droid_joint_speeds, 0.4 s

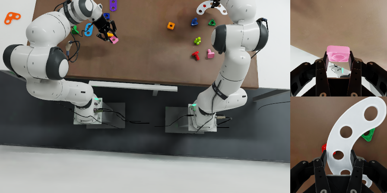R joints 9 28 -14 -89 9 115 82, 683 -417 101, -1 2 -100, -100 -4 1, 53. L joints -7 -9 -7 -136 -33 108 -47, 375 221 115, -33 -46 -83, 80 -60 2, 42. Camera -204 -13 1178, 20 1 -98, 6 -100 0

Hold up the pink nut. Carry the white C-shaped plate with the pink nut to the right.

[0.30, -0.22, 0.12, -0.24, -0.09, 0.04, 0.41, 0.86, -0.07, 0.07, -0.12, 0.18, -0.22, 0.31, -0.64, 0.98]
